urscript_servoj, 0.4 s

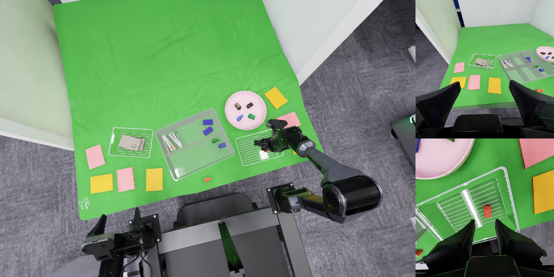R joints 0 89 -35 -2 41 20, 216 -307 61, 0 1 -100, -33 -94 -1, 40. L joints -1 -1 -27 -1 64 1, 108 298 252, 86 -3 -51, -5 -100 -3, 100. Camera 142 -2 884, 22 -6 -97, -24 -97 0
servoj([0.0037, 1.5487, -0.6193, -0.0300, 0.7174, 0.3464]) # right
rq_move(153) # right
servoj([-0.0161, -0.0155, -0.4703, -0.0141, 1.1126, 0.0129]) # left
rq_move(0) # left

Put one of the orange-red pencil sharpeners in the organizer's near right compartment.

servoj([-0.0012, 1.5604, -0.6221, -0.0457, 0.7175, 0.3584]) # right
rq_move(152) # right
